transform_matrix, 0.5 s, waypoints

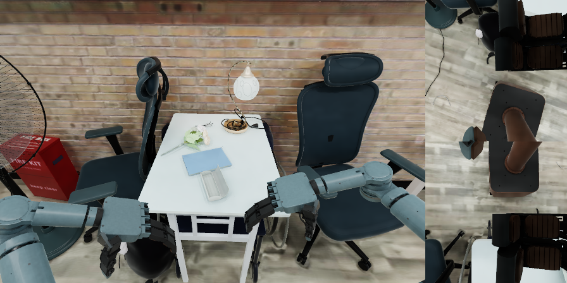R 397 -219 109, -16 -30 -94, -44 -83 34, 144, tips -79 -42 124, -124 -202 93, -100 -217 87, -14 -81 61, 5 -92 53. L 317 213 107, -24 38 -89, 59 -68 -44, 146, tips -82 47 121, -118 210 87, -92 222 83, -12 82 61, 8 92 53. Base. Head 0 36. Camera 54 -2 661, 82 0 -58, 0 -100 0
right matrix: 0.885 -0.437 -0.160 0.397 -0.465 -0.832 -0.302 -0.219 -0.001 0.341 -0.940 0.109; gripper: 0.144; thumb: -0.079 -0.042 0.124; index: -0.124 -0.202 0.093; middle: -0.100 -0.217 0.087; ring: -0.014 -0.081 0.061; little: 0.005 -0.092 0.053
left matrix: 0.772 0.589 -0.241 0.317 0.633 -0.675 0.378 0.213 0.060 -0.445 -0.894 0.107; gripper: 0.146; thumb: -0.082 0.047 0.121; index: -0.118 0.210 0.087; middle: -0.092 0.222 0.083; ring: -0.012 0.082 0.061; little: 0.008 0.092 0.053
base: 0.000 0.000 0.000
head: 0.000 0.620

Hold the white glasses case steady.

right matrix: 0.885 -0.438 -0.159 0.397 -0.466 -0.832 -0.302 -0.219 0.000 0.341 -0.940 0.109; gripper: 0.145; thumb: -0.079 -0.043 0.124; index: -0.125 -0.203 0.092; middle: -0.101 -0.217 0.086; ring: -0.014 -0.081 0.062
left matrix: 0.772 0.589 -0.241 0.317 0.633 -0.675 0.378 0.213 0.060 -0.444 -0.894 0.107; gripper: 0.147; middle: -0.092 0.222 0.082
base: 0.025 0.000 0.002
